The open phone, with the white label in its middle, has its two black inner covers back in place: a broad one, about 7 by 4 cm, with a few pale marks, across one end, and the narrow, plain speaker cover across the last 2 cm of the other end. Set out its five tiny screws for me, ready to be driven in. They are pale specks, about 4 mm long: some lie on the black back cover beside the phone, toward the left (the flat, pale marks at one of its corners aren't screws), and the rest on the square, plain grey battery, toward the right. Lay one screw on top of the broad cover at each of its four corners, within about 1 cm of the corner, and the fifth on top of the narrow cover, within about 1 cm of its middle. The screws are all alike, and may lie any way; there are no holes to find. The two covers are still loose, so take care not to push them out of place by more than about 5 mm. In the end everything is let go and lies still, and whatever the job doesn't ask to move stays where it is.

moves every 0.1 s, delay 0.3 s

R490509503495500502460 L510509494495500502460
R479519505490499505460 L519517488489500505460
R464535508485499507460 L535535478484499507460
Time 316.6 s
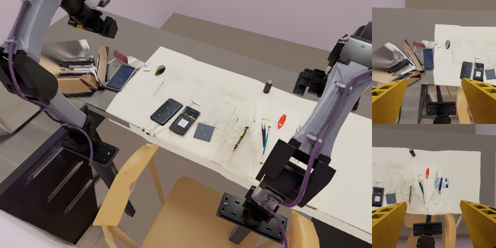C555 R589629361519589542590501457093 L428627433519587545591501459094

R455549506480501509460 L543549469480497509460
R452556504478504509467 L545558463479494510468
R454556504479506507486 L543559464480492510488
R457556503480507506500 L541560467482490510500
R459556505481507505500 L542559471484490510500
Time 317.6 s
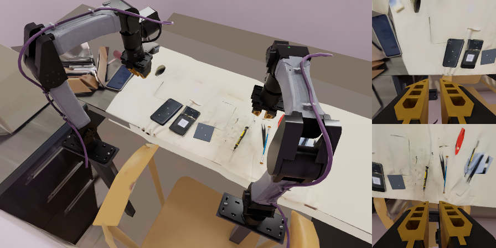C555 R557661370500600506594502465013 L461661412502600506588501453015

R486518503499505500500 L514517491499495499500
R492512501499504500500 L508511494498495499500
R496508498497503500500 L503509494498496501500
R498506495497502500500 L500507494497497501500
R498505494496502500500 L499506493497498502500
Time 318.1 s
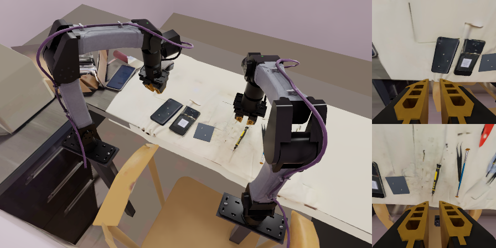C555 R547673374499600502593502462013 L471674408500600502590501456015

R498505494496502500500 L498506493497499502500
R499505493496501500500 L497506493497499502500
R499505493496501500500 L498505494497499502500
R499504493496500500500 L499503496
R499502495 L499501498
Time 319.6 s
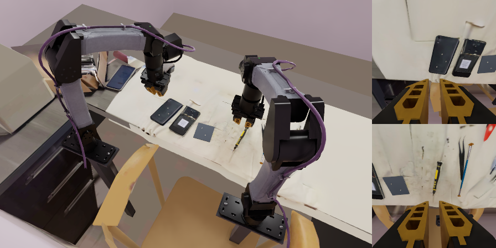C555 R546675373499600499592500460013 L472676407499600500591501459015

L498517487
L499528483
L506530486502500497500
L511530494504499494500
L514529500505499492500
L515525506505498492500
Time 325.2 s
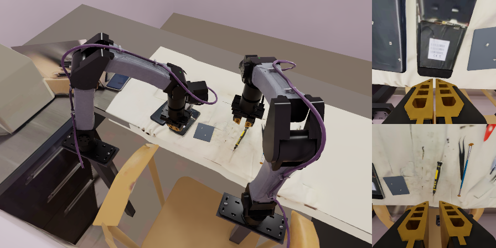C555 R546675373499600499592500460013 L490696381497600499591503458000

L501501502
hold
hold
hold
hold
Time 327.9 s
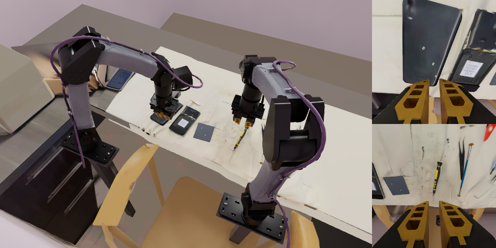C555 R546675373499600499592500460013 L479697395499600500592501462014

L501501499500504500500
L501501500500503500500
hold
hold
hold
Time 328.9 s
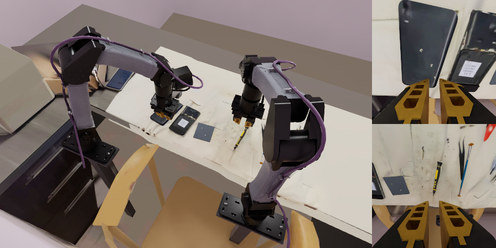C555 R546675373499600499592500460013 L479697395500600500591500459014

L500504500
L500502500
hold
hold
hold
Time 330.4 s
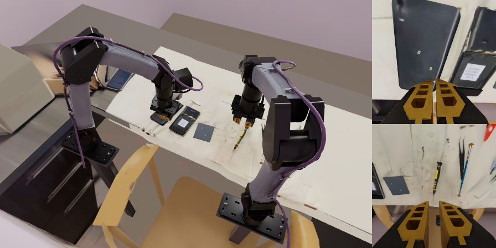C555 R546675373499600499592500460013 L480699395500600500591500459002

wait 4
L499492500
L499484500
L500472498
L503461497
L514462488
L522467477
L525477469
L526486467500497498500
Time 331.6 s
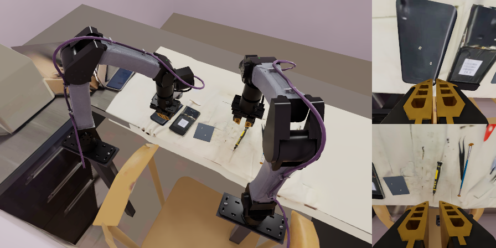C555 R546675373499600499592500460013 L480696394497600499591502458002

L518495479500495499500
L511499490500494499500
L507502499500495498500
L507505502501496497500
L508506503501497496500
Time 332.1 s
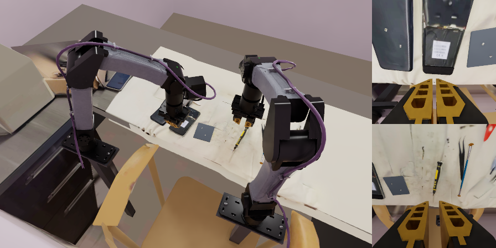C555 R546675373499600499592500460013 L488693382497600500589503455002

L507507503501497496500
L507503503501497496500
L507499503501498496500
L507497503501498496500
L506496503501498496500
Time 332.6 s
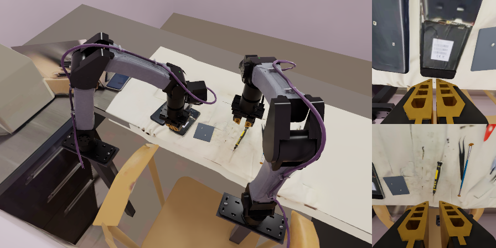C555 R546675373499600499592500460013 L488696381495600499590504457002

L506496503501498496500
L505496503501498497500
L504496503500498497500
L503496503
L502496502
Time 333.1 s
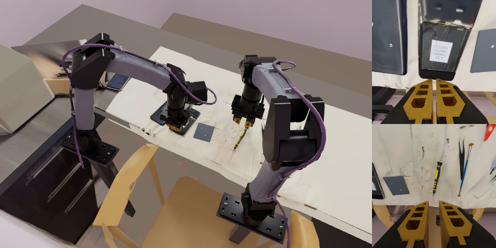C555 R546675373499600499592500460013 L489697381497600500590503458002

L502496501
L501496500
L501496500
L501496500
L501497500
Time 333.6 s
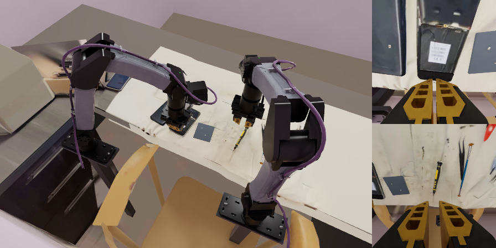C555 R546675373499600499592500460013 L490697381498600500591502458002

L501497500
L501497500
L501497500
L501497500
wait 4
L500503500
L500505500
L500507500
L499509500
L499508500
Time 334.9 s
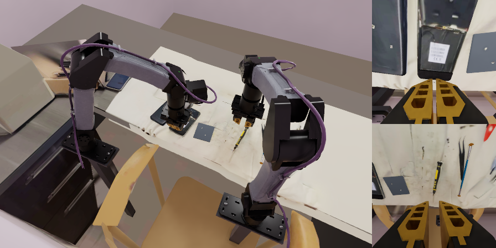C555 R546675373499600499592500460013 L490696382499600500591501459002

L499507500
L499506500
L498506499
L498506499
L498506499
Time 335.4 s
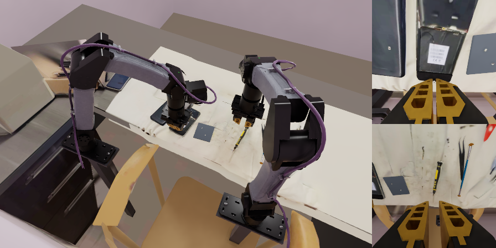C555 R546675373499600499592500460013 L490697382500600500591500459002

L499504499
L499504499
L498504499
L498504499
L498504500
L499503500
L500502500
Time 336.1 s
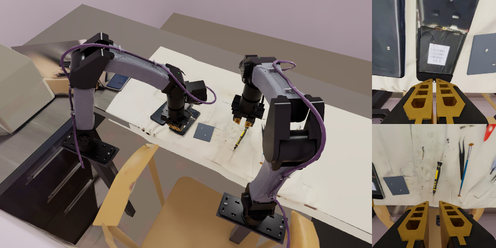C555 R546675373499600499592500460013 L490697382500600500591500459002

hold
hold
hold
hold
hold
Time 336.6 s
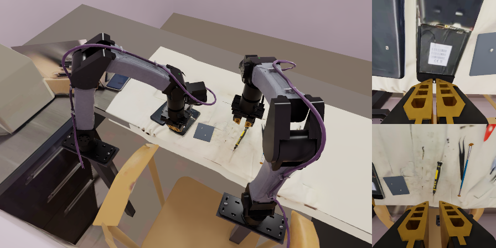C555 R546675373499600499592500460013 L490698382499600500591501459002

L501499500501501500514
L501499500501501500513
L501499500500500500510
hold
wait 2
L501491500
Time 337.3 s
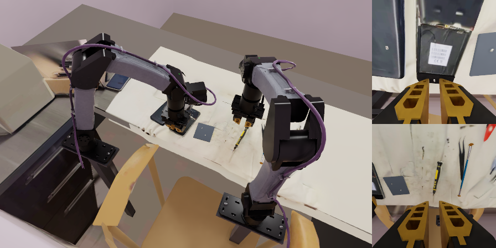C555 R546675373499600499592500460013 L490698382499600500591501459014

L501483500
L499478502
L496475504
L485477520
L476478536
L471482549
L469486551501503499500
L476492533501505499500
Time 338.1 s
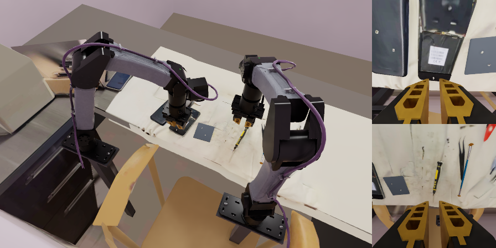C555 R546675373499600499592500460013 L490695385498600499592501460014

L482497516501507500500
L489504503501506500500
L494509499501505499500
L497509500502504498500
L499508501502503498500
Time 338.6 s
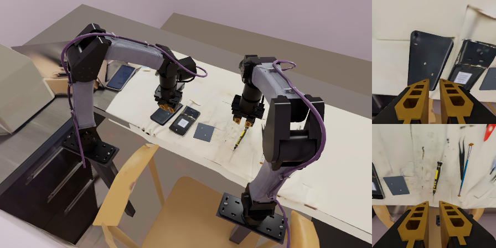C555 R546675373499600499592500460013 L482694401498600498593502462014

L501505501502503498500
L500502501502502498500
L499502500
L497502500
L497501500
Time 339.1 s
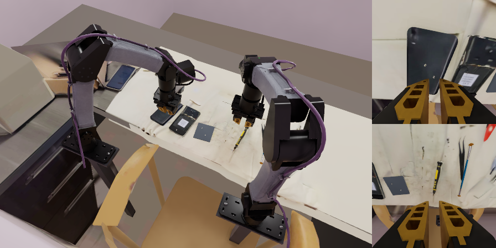C555 R546675373499600499592500460013 L481697401498600499592501460014

L497501500
L498500500
L500498501
L501497502
L500496502
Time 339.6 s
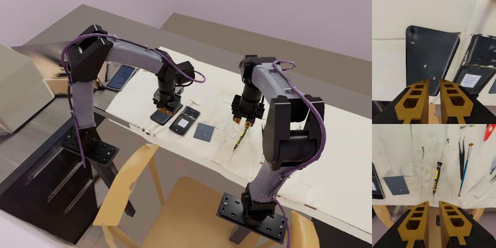C555 R546675373499600499592500460013 L481698401498600499591501459014

L500496502
L500496501
L500497501
L500498501
hold
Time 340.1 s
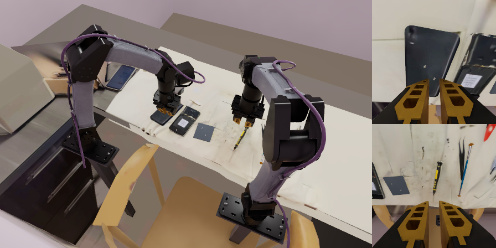C555 R546675373499600499592500460013 L481698401499600499591501459014

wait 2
L500502500
L500505499
L500506499
L501507500
L502505500
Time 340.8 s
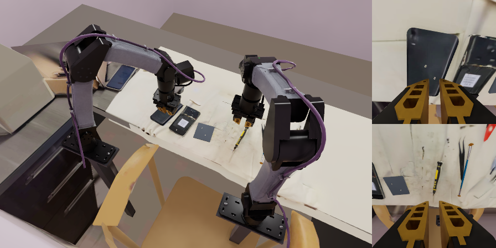C555 R546675373499600499592500460013 L481698401499600500591501459014

L502504500
L501504500
L500504500
L500504499
L500504499
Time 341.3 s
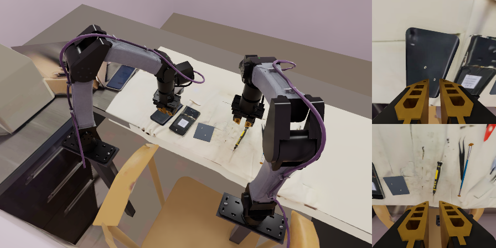C555 R546675373499600499592500460013 L481698401500600500591500459014

L499504499
L499504499
L499503499
L500503499
L499503500
L500503500
L500503500
L500502500
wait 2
L500500500500500500487
L500500500500500500487
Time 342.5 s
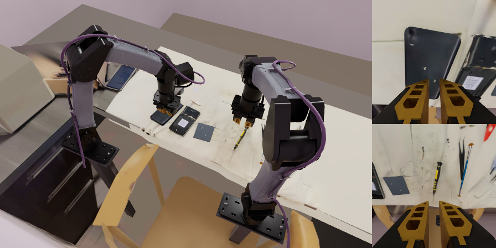C555 R546675373499600499592500460013 L481699401499600500591501459014

hold
hold
hold
hold
L499492500
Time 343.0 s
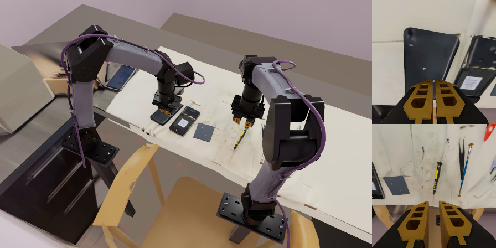C555 R546675373499600499592500460013 L481699401500600500591500458002

L499484500
L501473500
L503462500
L517463502
L527469502
L534482501
L533496499498499503500
L519503497498498504500
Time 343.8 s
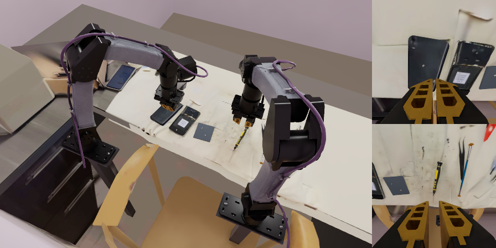C555 R546675373499600499592500460013 L485692403501600501591500458002

L509503497498498503500
L501504497
L501507498
L501508499
L501509499
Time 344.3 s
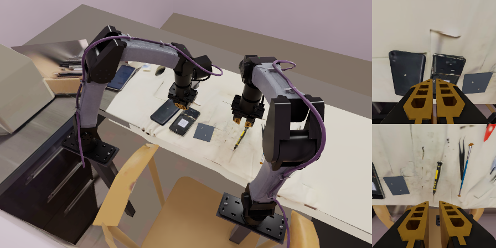C555 R546675373499600499592500460013 L496693403499600500591501458002

L502507499
L502504499
L502502499
L502501499
L501501499
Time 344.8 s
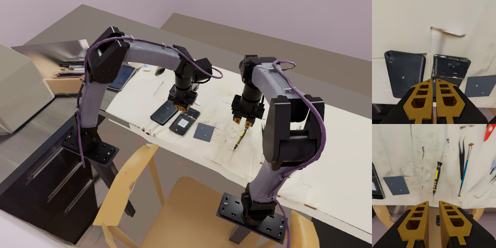C555 R546675373499600499592500460013 L496696403498600500591502458002

hold
hold
hold
L501499499
L501499499
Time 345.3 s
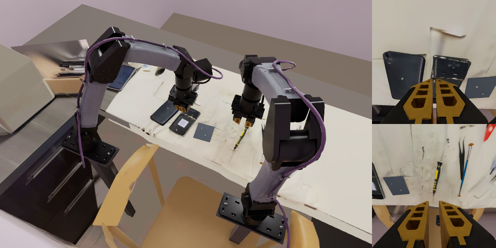C555 R546675373499600499592500460013 L496696403498600500591502458002

L501498499
L501498499
L501498499
L501501499
L502504499
L502506499
L501507499
L501507499
L500506500
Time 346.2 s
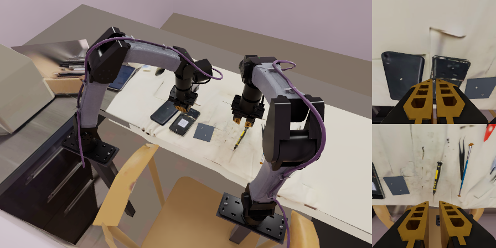C555 R546675373499600499592500460013 L496697403499600500591501459002

L501505500
L500505499
L499505499
L499504499
L499504499
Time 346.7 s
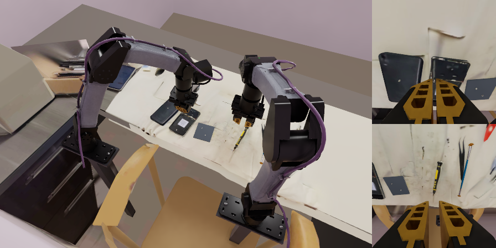C555 R546675373499600499592500460013 L497697403500600500591500459002

L500502500
hold
hold
hold
hold
L501499500500500500514
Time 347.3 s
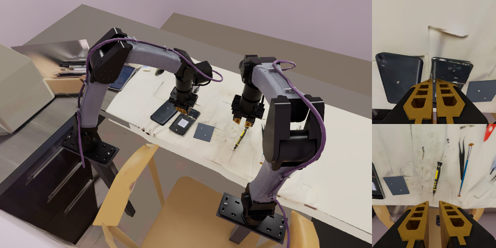C555 R546675373499600499592501460013 L496699403499600500591501459002

L500499500500500500513
L500499500500500500510
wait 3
L501491500
L500483500
L499477501
L496473501
L480475505
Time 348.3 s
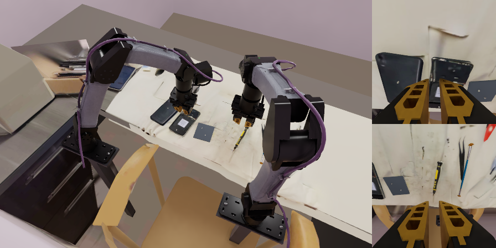C555 R546675373499600499592501460013 L496698403499600500591501459014

L465476510
L454479513
L448483516
L462490511501503498500
L478497507501504498500
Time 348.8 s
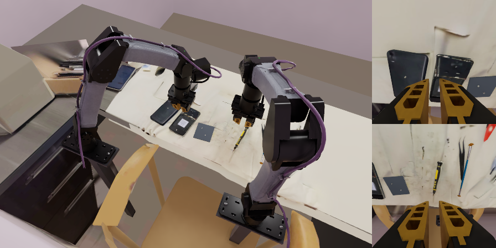C555 R546675373499600499592501460013 L492695404498600499592502460014

L494503504502505496500
L501506504503504495500
L502506503503504496500
L503504504503503496500
L503501504502503496500
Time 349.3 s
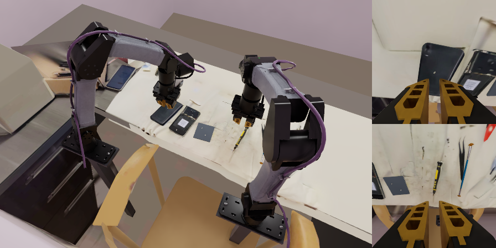C555 R546675373499600499592501460013 L480696407495600498592504461014

L501500503502503497500
L500498502501503498500
L500498502501502498500
L500498502
L500498502501502498500
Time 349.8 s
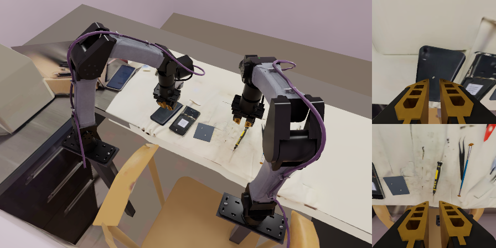C555 R546675373499600499592501460013 L480698408497600499592502460014

L499497502
L499497502
L500496502
L500495502
L501495502
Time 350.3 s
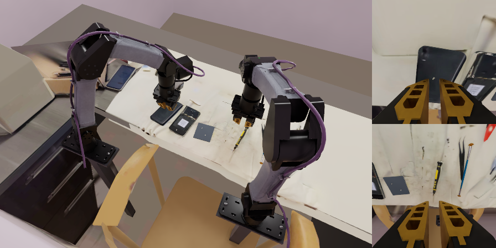C555 R546675373499600499592501460013 L480699408498600499591502459014

L501495501
L500497501
hold
hold
hold
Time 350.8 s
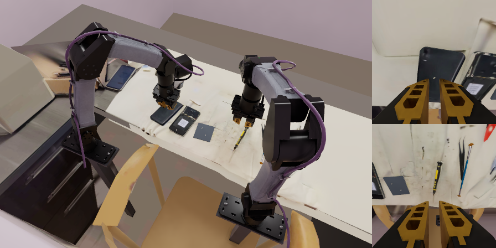C555 R546675373499600499592501460013 L480698408499600500591501458014

hold
L501502500
L501504500
L501506500
L500507500
L500506500
L500505500
L501505500
L500505500
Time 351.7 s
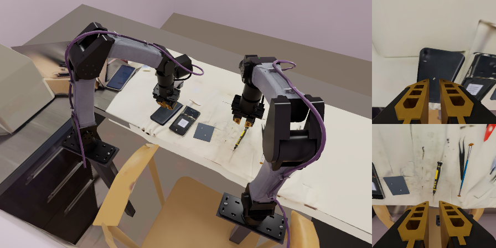C555 R546675373499600499592501460013 L480698408500600500591501459014

L500505500
L500504500
L499504499
L499504499
L499504499
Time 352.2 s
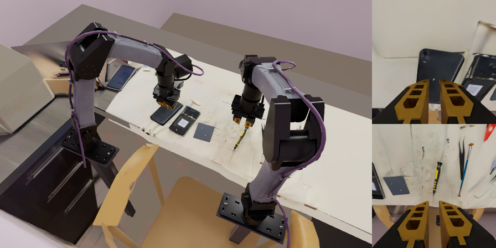C555 R546675373499600499592501460013 L481698409500600501591500459014

L499504499
L499504499
L499504499
L499503499
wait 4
L500500500500500501487
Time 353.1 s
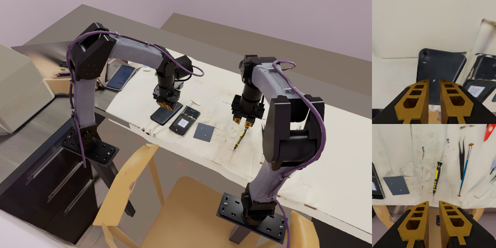C555 R546675373499600499592501460013 L480699409499600500591501459014

L500500500500500501487
hold
hold
hold
hold
L500492500
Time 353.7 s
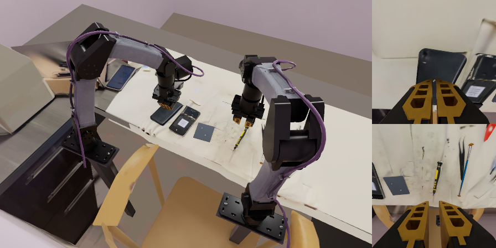C555 R546675373499600499592501460013 L480699409499600500591501459003

L500484500
L503473500
L505463500
L521466502
L533473502
L544486500
L545497497498499503499
L528503495498498503499
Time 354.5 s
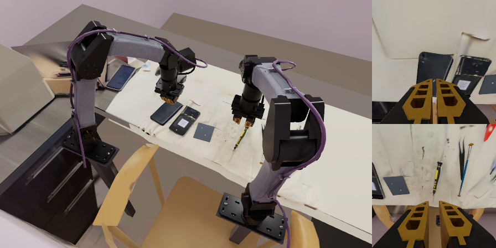C555 R546675373499600499592501460013 L485691411501600501591500458003

L513503496499498503499
L500505495499498502499
L499507497
L500508497
L500510497
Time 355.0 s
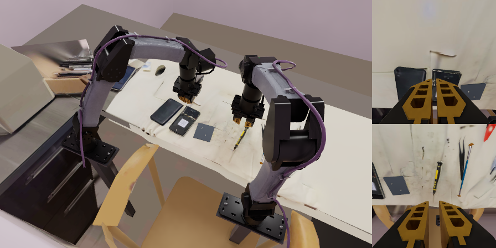C555 R546675373499600499592501460013 L500693411499600500590501457003

L501508498
L502505498
L503502499
L502501499
L502501498
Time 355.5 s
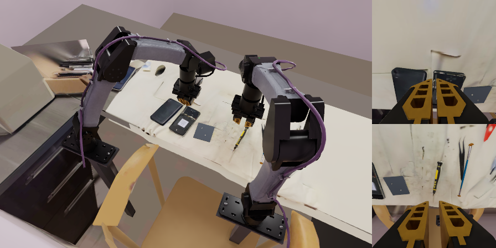C555 R546675373499600499592501460013 L499696411498600499590502457003

L502501498
L502500498
hold
hold
hold
